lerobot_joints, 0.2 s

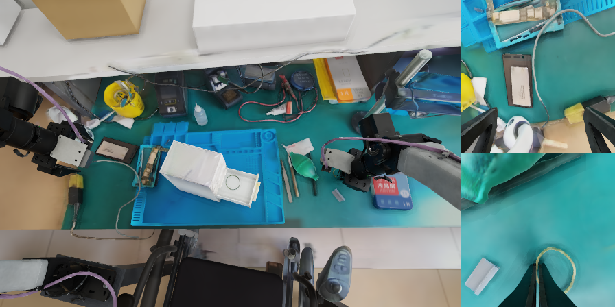R joints 14 123 81 -43 -11 -64, 387 -267 14, 4 21 -98, 98 -20 0, 2. L joints 11 91 74 -68 9 109, 300 432 164, 13 -14 -98, -98 12 -15, 80. Camera 141 -45 698, 37 15 -92, 17 -98 -9
{"right_j1.pos": 14.2, "right_j2.pos": 123.2, "right_j3.pos": 81.1, "right_j4.pos": -42.6, "right_j5.pos": -10.9, "right_j6.pos": -63.7, "right_grip.pos": 2, "left_j1.pos": 11.3, "left_j2.pos": 90.5, "left_j3.pos": 74.1, "left_j4.pos": -67.5, "left_j5.pos": 9.3, "left_j6.pos": 108.6, "left_grip.pos": 89}

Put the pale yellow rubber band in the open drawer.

{"right_j1.pos": 12.9, "right_j2.pos": 118.2, "right_j3.pos": 84.2, "right_j4.pos": -49.8, "right_j5.pos": -15.6, "right_j6.pos": -65.0, "right_grip.pos": 0, "left_j1.pos": 11.3, "left_j2.pos": 90.5, "left_j3.pos": 74.1, "left_j4.pos": -67.5, "left_j5.pos": 9.3, "left_j6.pos": 108.6, "left_grip.pos": 90}
